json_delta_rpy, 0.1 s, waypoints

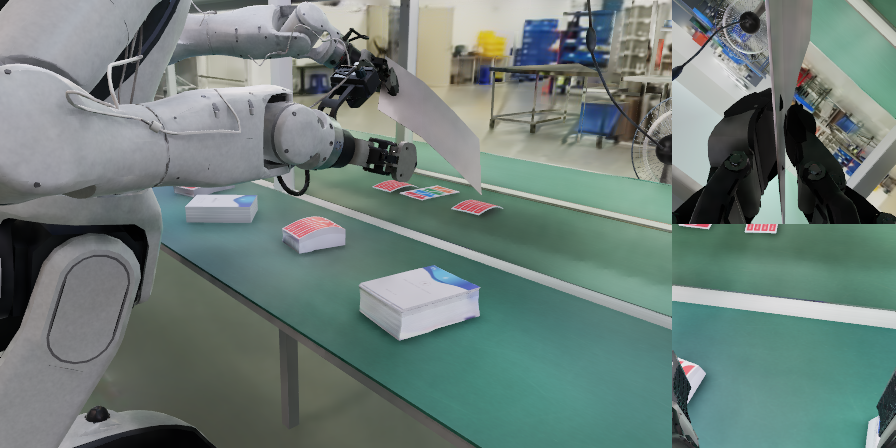R 351 -233 196, 95 17 -27, 17 -99 -1, 120. L 670 66 271, 78 -35 -52, -9 75 -65, 2. Camera -267 -864 370, 60 73 -31, 77 -64 0

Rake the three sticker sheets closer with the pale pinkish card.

{"left": {"position": {"x": 8.2, "y": -6.3, "z": 3.3}, "rotation": {"roll": 0.1, "pitch": -0.2, "yaw": -0.3}, "grip": 0.00}}
